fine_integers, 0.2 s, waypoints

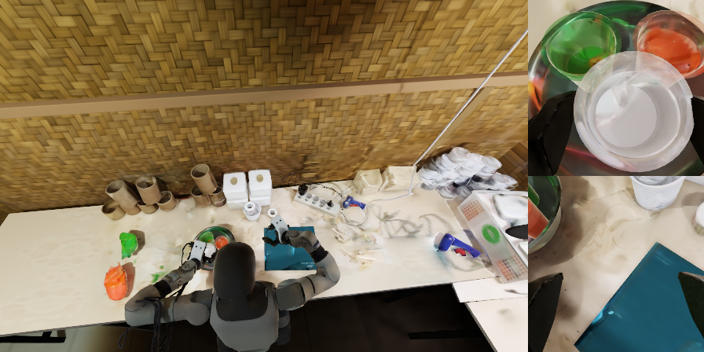R 279 -109 155, 48 55 -68, 59 -78 -22, 82. L 239 183 103, 69 -29 -66, -38 -92 0, 73. Camera -115 -58 1088, 61 -4 -79, -7 -100 -1
27936,-10944,15493,-24424,-6952,-9183,8180,23929,18341,10300,26731,-5369,12098,7267

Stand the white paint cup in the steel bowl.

28480,-9615,15097,-24131,-6856,-9164,8180,23632,18423,8614,26776,-5416,11938,5218
